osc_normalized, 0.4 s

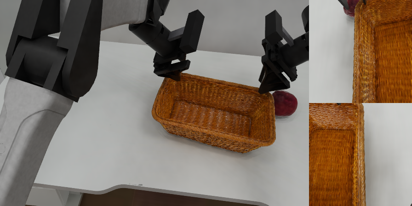R 525 -210 117, 16 62 -77, 98 -18 6, 41. L 548 13 128, 18 -69 -70, -90 16 -40, 57. Camera -41 38 572, 71 4 -70, 9 -99 4

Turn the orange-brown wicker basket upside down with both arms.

[0.025, 0.079, -0.112, 0.000, 0.000, 0.000, -0.08, 0.036, -0.105, -0.146, 0.001, -0.001, -0.005, -0.53]
